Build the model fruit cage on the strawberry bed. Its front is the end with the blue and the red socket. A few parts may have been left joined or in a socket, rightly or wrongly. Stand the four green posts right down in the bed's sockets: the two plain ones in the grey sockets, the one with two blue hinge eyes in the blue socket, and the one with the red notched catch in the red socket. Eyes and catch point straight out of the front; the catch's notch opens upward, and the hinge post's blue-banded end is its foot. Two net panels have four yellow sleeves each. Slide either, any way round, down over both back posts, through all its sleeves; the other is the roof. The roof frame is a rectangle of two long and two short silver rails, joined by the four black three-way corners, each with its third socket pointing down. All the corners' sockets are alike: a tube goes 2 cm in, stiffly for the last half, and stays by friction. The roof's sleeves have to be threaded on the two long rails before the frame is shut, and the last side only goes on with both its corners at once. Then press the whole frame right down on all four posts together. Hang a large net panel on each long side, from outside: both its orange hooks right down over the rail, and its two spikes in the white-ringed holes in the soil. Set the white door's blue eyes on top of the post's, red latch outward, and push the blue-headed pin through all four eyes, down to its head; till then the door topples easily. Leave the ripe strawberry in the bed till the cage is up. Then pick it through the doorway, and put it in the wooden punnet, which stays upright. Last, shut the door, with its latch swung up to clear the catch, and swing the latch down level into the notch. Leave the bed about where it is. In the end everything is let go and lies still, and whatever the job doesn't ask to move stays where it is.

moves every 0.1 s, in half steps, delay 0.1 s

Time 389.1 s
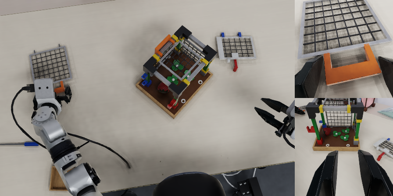C573 R565691300428529563566500575025e595664227 L427732325494561579600500507072e456696254

hold
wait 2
L499492488
L500482476
L501474470
L503470470
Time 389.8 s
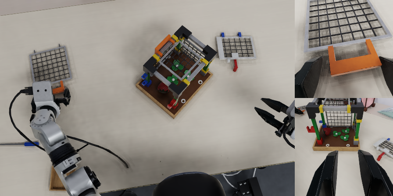C573 R565691300428529563566500575025e595664227 L426730322494561579600500508073e456698252

L504480482
L503490492
hold
hold
hold
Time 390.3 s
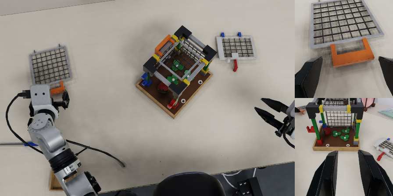C573 R565691300428529563566500575025e595664227 L427727320494561579600500508073e457700249

hold
L502502504500478500500
L503502510500456500500
L499498508500462500500
L484494498500478504500
L486496495498492504500
L496498500
